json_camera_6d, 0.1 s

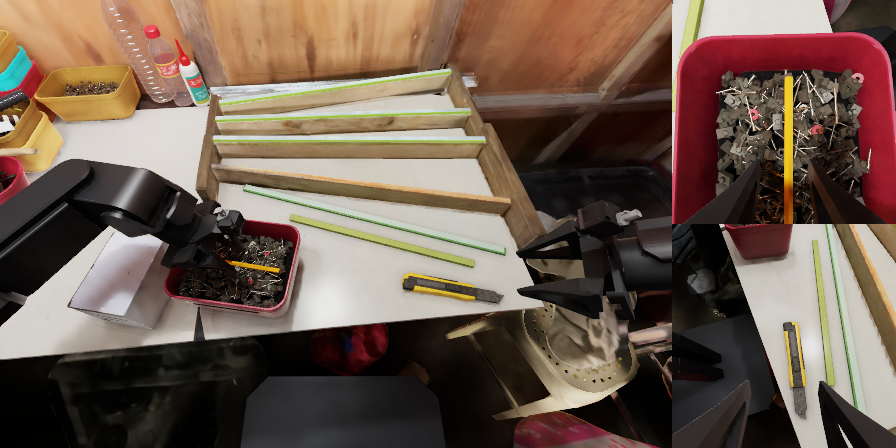R 252 63 391, -68 20 70, 29 -81 51, 53. L -169 58 494, 49 52 70, -16 84 -51, 37. Base. Camera 535, 0 -52 -85
{"right": {"position": [0.252, 0.063, 0.391], "rotation": [-0.669, -0.550, -0.499, 0.288, -0.812, 0.508], "gripper": 0.053}, "left": {"position": [-0.169, 0.058, 0.494], "rotation": [0.858, -0.138, -0.495, -0.161, 0.843, -0.513], "gripper": 0.037}, "base": [0.000, 0.000, 0.000]}

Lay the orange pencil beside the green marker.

{"right": {"position": [0.252, 0.063, 0.392], "rotation": [-0.671, -0.549, -0.498, 0.288, -0.812, 0.507], "gripper": 0.054}, "left": {"position": [-0.169, 0.058, 0.494], "rotation": [0.858, -0.138, -0.495, -0.161, 0.843, -0.513], "gripper": 0.033}, "base": [0.000, 0.000, 0.000]}
